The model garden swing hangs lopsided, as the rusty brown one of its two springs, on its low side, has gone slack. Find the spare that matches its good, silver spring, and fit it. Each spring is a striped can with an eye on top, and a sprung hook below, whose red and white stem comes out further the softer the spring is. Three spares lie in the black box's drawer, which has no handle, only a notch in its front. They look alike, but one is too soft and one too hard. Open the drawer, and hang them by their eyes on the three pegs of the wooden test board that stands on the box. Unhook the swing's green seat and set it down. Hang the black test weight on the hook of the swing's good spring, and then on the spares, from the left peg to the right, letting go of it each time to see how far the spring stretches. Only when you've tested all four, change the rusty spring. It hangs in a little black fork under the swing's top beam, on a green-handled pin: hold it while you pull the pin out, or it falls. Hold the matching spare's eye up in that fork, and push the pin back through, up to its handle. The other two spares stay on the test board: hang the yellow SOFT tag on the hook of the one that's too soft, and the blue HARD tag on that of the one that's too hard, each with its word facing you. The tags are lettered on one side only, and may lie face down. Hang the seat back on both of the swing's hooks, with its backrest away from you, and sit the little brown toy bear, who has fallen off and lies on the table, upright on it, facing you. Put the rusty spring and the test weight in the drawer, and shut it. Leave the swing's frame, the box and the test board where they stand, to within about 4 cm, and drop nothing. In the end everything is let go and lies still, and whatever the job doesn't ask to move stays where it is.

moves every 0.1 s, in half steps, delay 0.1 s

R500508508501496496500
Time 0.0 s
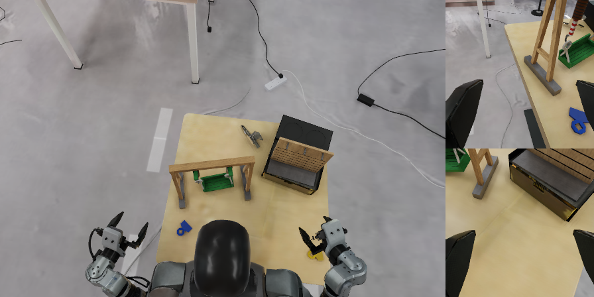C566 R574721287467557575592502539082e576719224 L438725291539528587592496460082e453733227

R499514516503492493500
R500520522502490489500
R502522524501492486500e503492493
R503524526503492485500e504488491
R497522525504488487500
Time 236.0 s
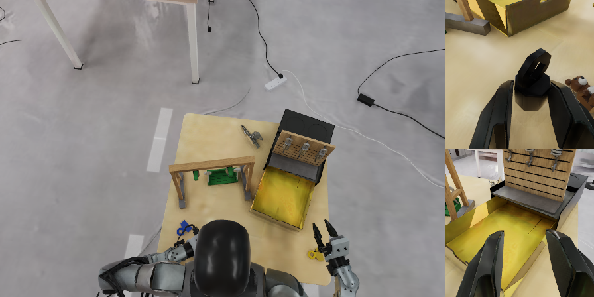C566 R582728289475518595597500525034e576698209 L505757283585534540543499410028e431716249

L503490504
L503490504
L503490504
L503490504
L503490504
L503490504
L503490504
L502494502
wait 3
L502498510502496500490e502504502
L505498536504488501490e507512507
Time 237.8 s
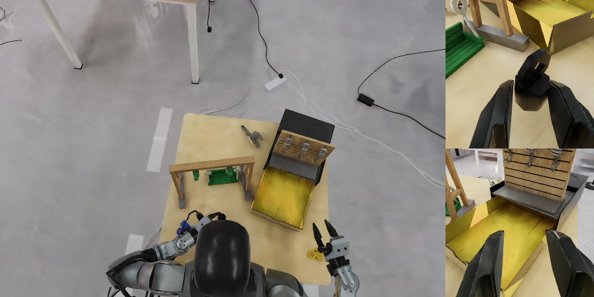C566 R582728289475518595597500525034e576698209 L508754302575532557560504420028e435723254

L511468610494462501490e549538546
L510470594490468500490e549532546
L514466573489476498490e549524544
L513468557489482498490e544518539
L512474541492488500490e537510532
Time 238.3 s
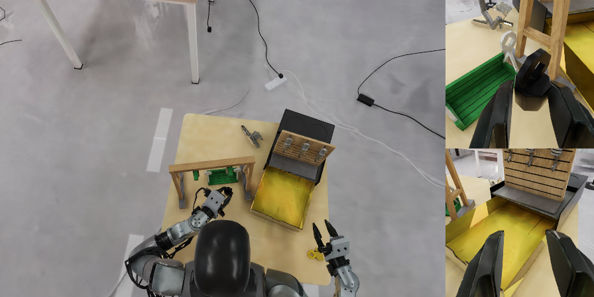C566 R582728289475518595597500525034e576698209 L513746322561533572576499435028e446731263

L505482526494492501490e523504522
L501492514e510502512
L500494508
L501492506
L501490508
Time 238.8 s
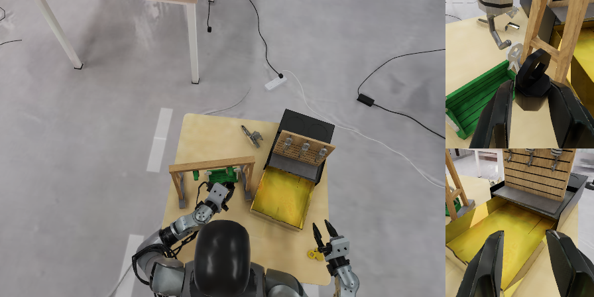C566 R582728289475518595597500525034e576698209 L514744325558537573579497439028e450732266

L501490508
L501490506
L501492506
L501492506
L501492506
L501492506
L501492506
L501492506
L501494504
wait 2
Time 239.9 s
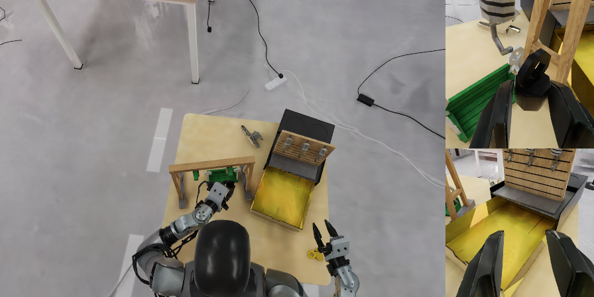C566 R582728289475518595597500525034e576698209 L514743326558536573579497439028e450732267

hold
L500498502
L499496504502500500490
L497494507504500499490
L496494509506500497490
L494494513
L491494518
L492498520
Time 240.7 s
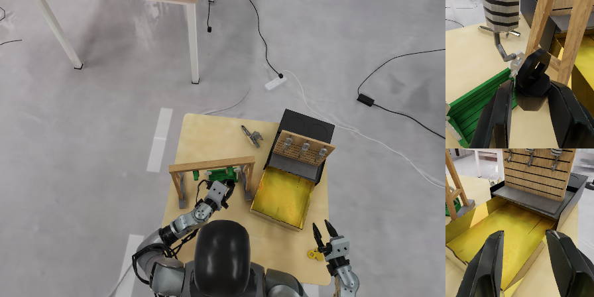C566 R582728289475518595597500525034e576698209 L514742327559534573579496439028e450732267

L494498520
L494500513
L496500513
L498500513
L497500515
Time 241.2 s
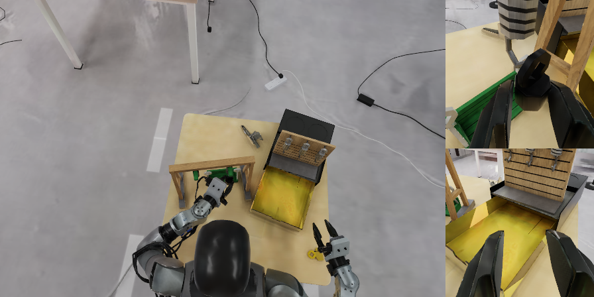C566 R582728289475518595597500525034e576698209 L513742330559534574579497439028e450731268

L498500513
L498500513
L498502513
L498500509
L498502509
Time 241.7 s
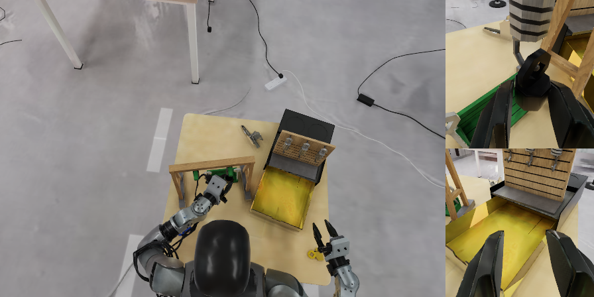C566 R582728289475518595597500525034e576698209 L513743332559534573579496439028e451731269

L498500511
L496504513
L498504511
L500506508
L501504506
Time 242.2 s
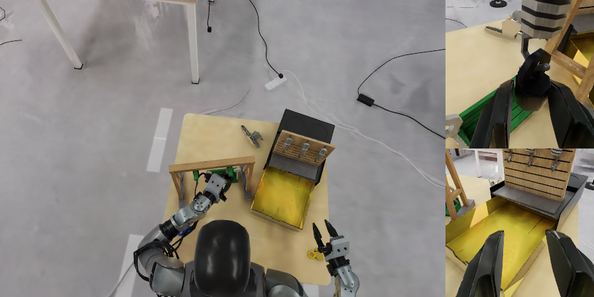C566 R582728289475518595597500525034e576698209 L512744334558534574579496439028e451731269

L501504504
L500502502
hold
hold
hold
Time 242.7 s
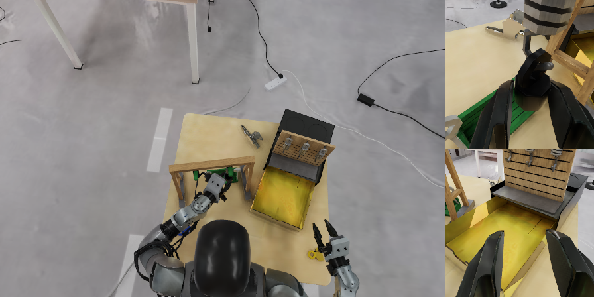C566 R582728289475518595597500525034e576698209 L512745334558534574579496439028e451731269

hold
L500502500
L500504500
L500510500502500500490
L500514498
L500514498
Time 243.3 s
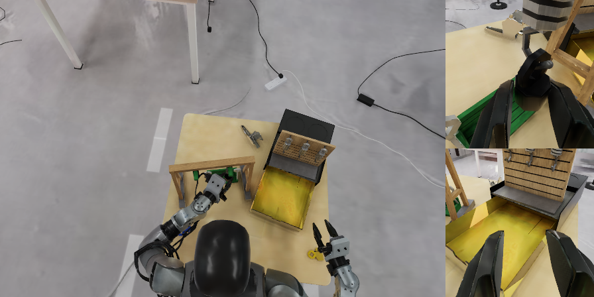C566 R582728289475518595597500525034e576698209 L512745334559533574579497439028e451732269

L500516498
L500514498500502500490
L500512498
L500508498
L498506498
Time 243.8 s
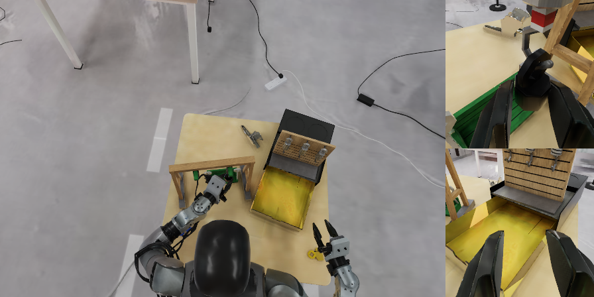C566 R582728289475518595597500525034e576698209 L512747334559532574579497438028e452732268

L498506498500500502516
L498506498500500502516
L498506498498500502512
L497510496
L497510496
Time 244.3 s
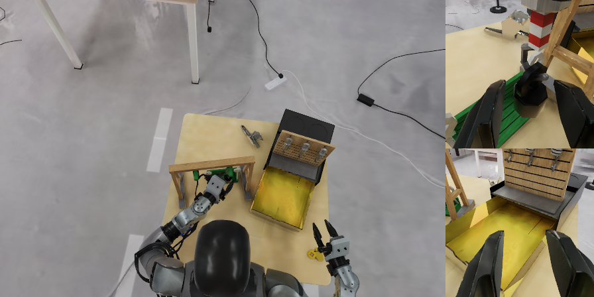C566 R582728289475518595597500525034e576698209 L512747334559531574579497438042e452732268

L498508498
L498508498
L497508494
L495506493
L492504489
L492504487
L490502488
L490502490
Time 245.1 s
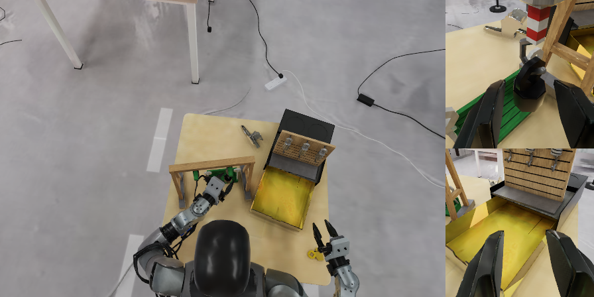C566 R582728289475518595597500525034e576698209 L512747333559531574578498438042e451732267

L492502491
L492502491
L492504489
L490504488
L492502487
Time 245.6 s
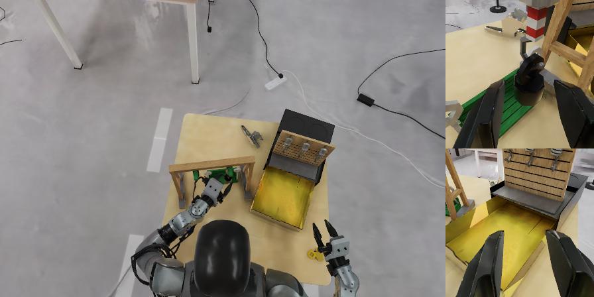C566 R582728289475518595597500525034e576698209 L510746331559531574578498438042e449732266

L490502490
L490502490
L490504492
L495504493
L497506494
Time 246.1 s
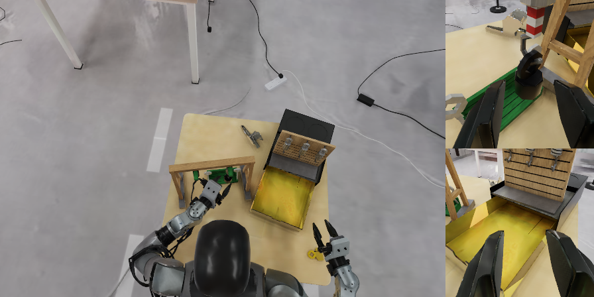C566 R582728289475518595597500525034e576698209 L509745330560531574578498438042e447731265

L497506496
L495508497
L495508497
L495506497
L495508497
L497506496
L497506496
L497508496
L497508496
L497508496
L497508496
R491502506 L488504490498498500500
R479504510 L479498486
R477506508 L482492489
R475508509500500500500 L484486489502498498500
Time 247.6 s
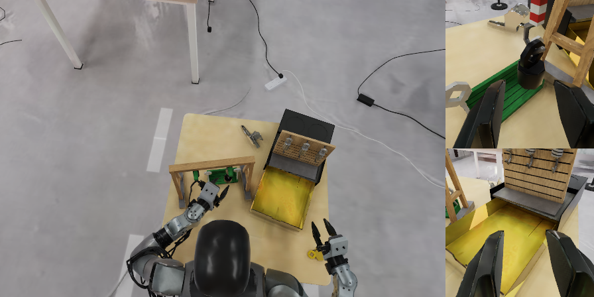C566 R581728290476517596597500524034e576698209 L507746328559532574579498439042e446731263

R472508511 L479486488502496498500
R466508513 L475486484
R465510511500500502500 L475484486504496497500
R465510511 L475484484
R467508510 L479484488
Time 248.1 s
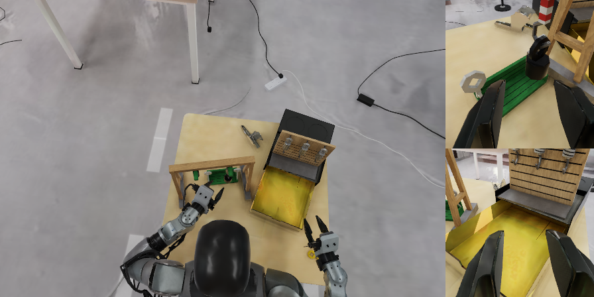C566 R575729293477516596597500523034e575700209 L502744325557531576580498441042e442729259

R465508511500500500500 L479484488504498497500
R465508511 L477486486503496495500
R463506511502500500500 L475486484
R463506509 L475482484
R461506509 L477482484504498497500
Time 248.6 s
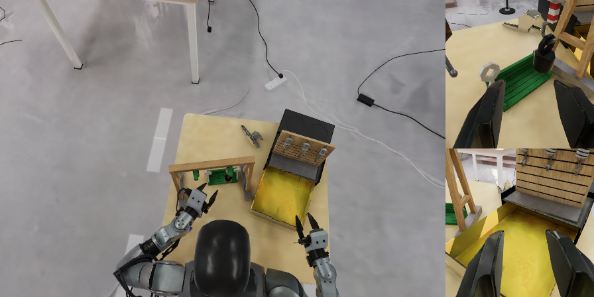C566 R569730296479515597598499522034e575702210 L496742322555529578582498443042e438726254

R461508509500500502500 L477484484
R461508509 L477484484504496497500
R471506506 L482486491
R469504506500498502508 L482486491
R465504509500498502508 L479488488502498500500
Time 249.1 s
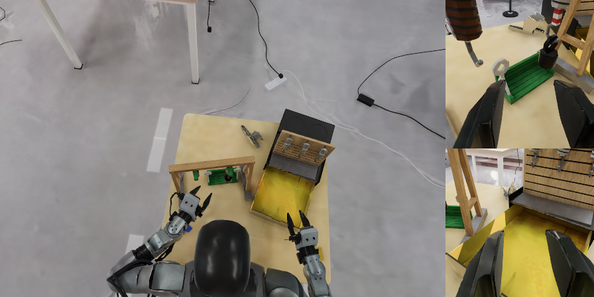C566 R563731298480514597598499521035e574706210 L491739319554527580583498445042e434722249

R459504510502498502505 L474488482502496500500
R459506510 L477484484
R459506510 L475484486504498497500
R459506508500500500500 L475484486504498497500
R459504508 L475484484
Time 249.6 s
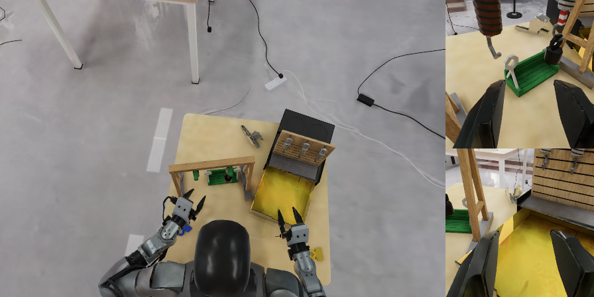C566 R557732301480512597598499520042e574710212 L486737315552526581585498447042e431717244

R466504504 L484486489
R467504506 L484486491502498498500
R465502507500498502500 L481488487502496498500
R459502508 L477488484
R457504508502498502500 L475484484504498499500e490460488
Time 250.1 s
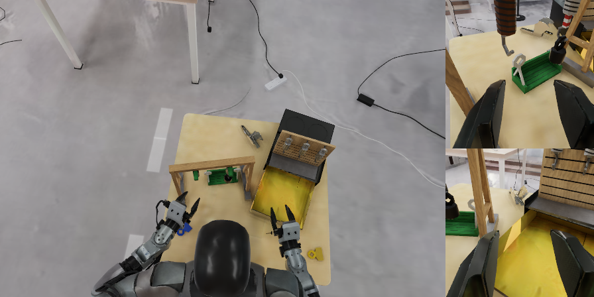C566 R551733303482512598598499519042e573714214 L481735312550525583586498449042e429712239

R457504508 L475482486504498499500e490458490
R457504508 L475482486504496497500
R456502506500498502500 L473484487504496497500
R466500504 L484488491
R466500504 L482488491504498499500
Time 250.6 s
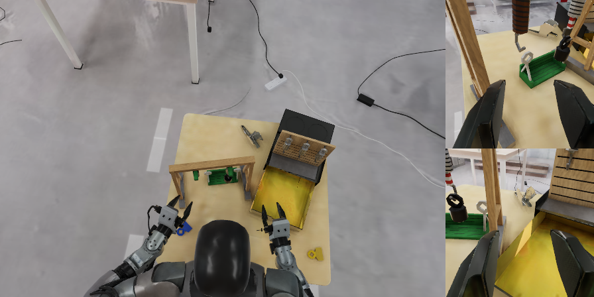C566 R544734305483511598598499518042e571719217 L475732309548523584587498451042e428704235

R462500505502498502500 L477490488
R459500508 L473490485502496500500
R456500506e496520521 L471486487
R456502506502498500500e496518523 L471486485504496499500e503470483
R456502506 L469488486e503470483
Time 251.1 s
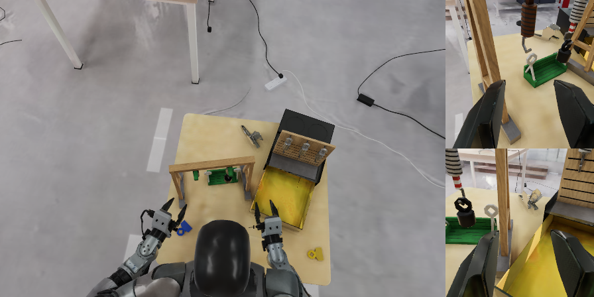C566 R538735308484510598599499517042e569723220 L470730305547521586588498452042e428699231

R458504506 L471488485502496500500
R464504503 L473490489
R462504505500498502500 L483496495
R461502507 L489500498
R457502508502498502500 L492506500
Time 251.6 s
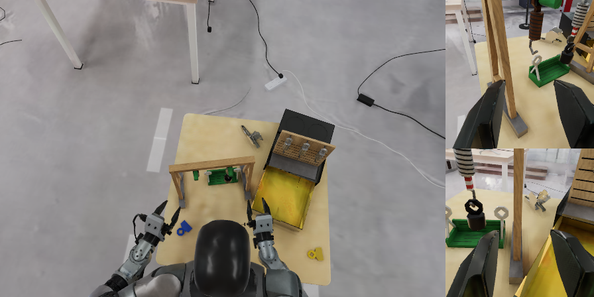C566 R532736310485509598599499516042e566728224 L466727303546519587588498453042e429695227

R456502506 L493508497
R456502506 L493508497
R456502506502496502500 L493508497
R457502508 L493508497
R457506510504498501500 L493508497e496492509
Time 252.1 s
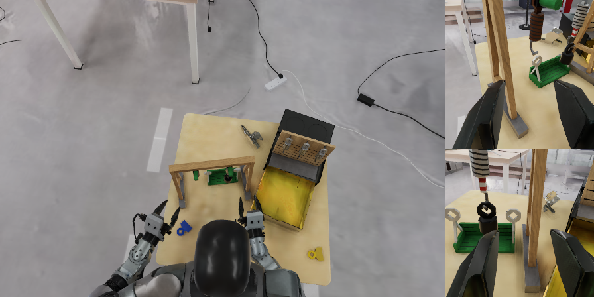C566 R526737313485508599599499515042e561732229 L466727303546519587588498453042e429695227

R459508512 L493508497e496490509
R461510511 L493510497
R462506513 L493510497
R462506513 L493510497
R462506513504496501500 L493510497
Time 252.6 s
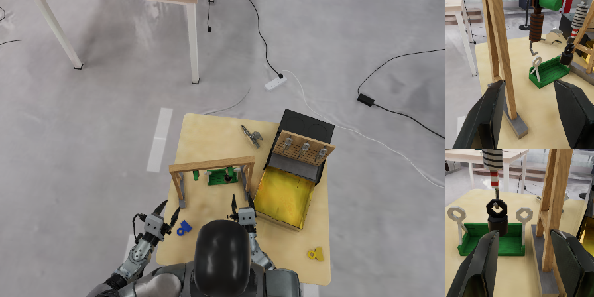C566 R520740316487508599599499513042e557735233 L466726303546519587588498453042e429694228

R465504509 L495510497
R467504508504496501500 L495510497
R471504509504496501500 L495510497
R472504511504496501500 L495508497
R473502509504494501500 L495508497
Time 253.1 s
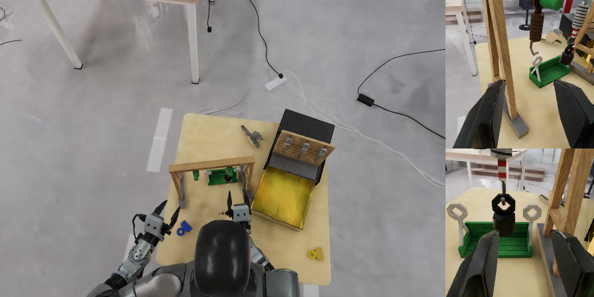C566 R517744320488508599599498512042e553736236 L466726303546519587588498453042e429694228

R475500507504494501500 L495508497
R475498507505494503500 L496508499e496492511
R473496507505496503500 L496508499e496492513
R475496507505496503500 L494506499
R476494504504494501500 L493508497
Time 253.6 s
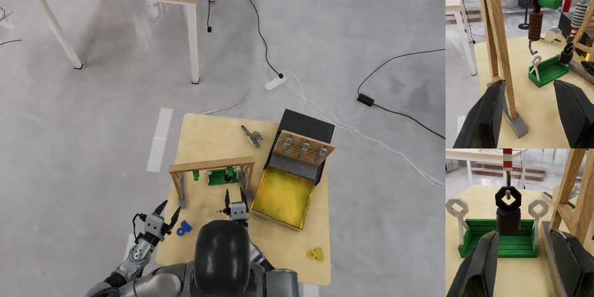C566 R515747322488508599599499512042e551737239 L466727303547519586588499453042e428693230

R478494504506494501500 L495508497
R476492504507494503500 L496508499
R476492504507496503500 L496506499
R476490504504496501500 L496506499
R478490504504494501500 L496506499
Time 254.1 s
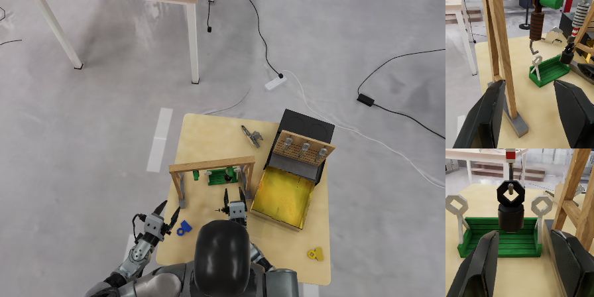C566 R515749323488507599599499512042e550737240 L466727303546519587588498453042e428693230

R478490504504494501500 L496506499
R478492504504494501500 L496508499
R476490504505494503500 L496506499
R476490502505494503500 L496506499e498494511
R476490502505494503500 L495508497e496492511
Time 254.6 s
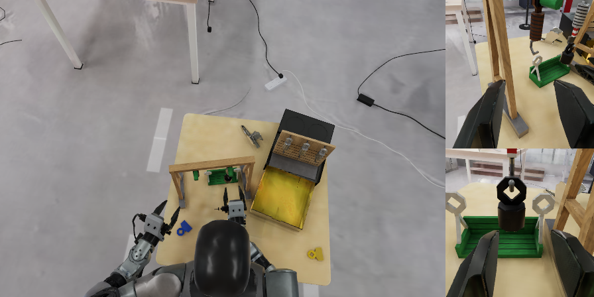C566 R514750324489507599599498512042e549738242 L466727303546519587588498453042e428693230

R476490504505494503500 L496506499
R476490504505494503500 L494506499
R476488502505494503500 L495508497
R478486500505494503500 L495508497
R479484498505494503500 L495506497
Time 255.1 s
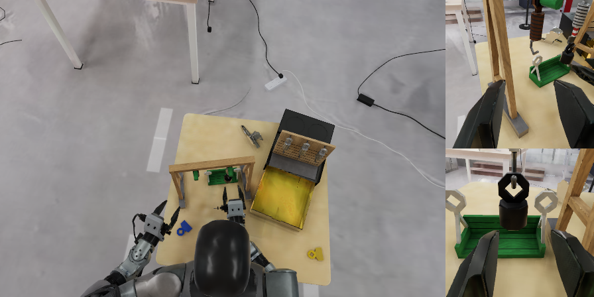C566 R514751325489507599599498512042e549738243 L466727303546519587588498453042e428692231

R479484498505494503500 L496508499
R479484498505494503500 L496506499
R479484498505494503500 L496506499
R479484498505494503500 L495508497
R479484498505494503500 L496506499
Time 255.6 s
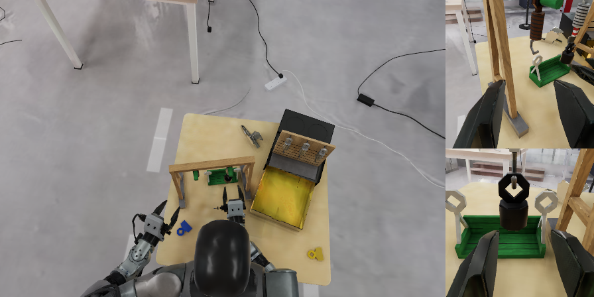C566 R514751325488507599599498512042e549738243 L466727303546519587588498453042e428692231

R482486499504496501500 L496506499
R488490500 L496506499
R494494499 L498506498
R496496499 L496506499
R496496501 L498506498
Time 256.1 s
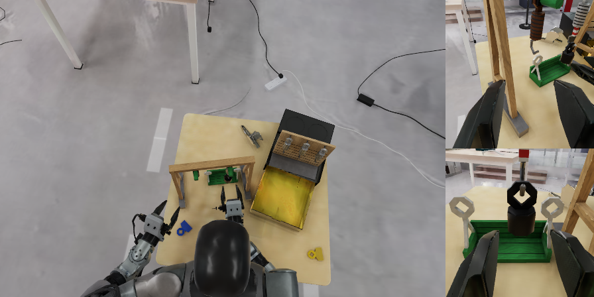C566 R512749325487505599599499513042e548738243 L466727303546519587589498454042e428692231

L498506498
L498506498
L498506498
L498506498
R497500505 L498504498
R496500511 L498504498
R496504521500502502500 L498504498
R497506527 L498504498
R502508520 L498504498
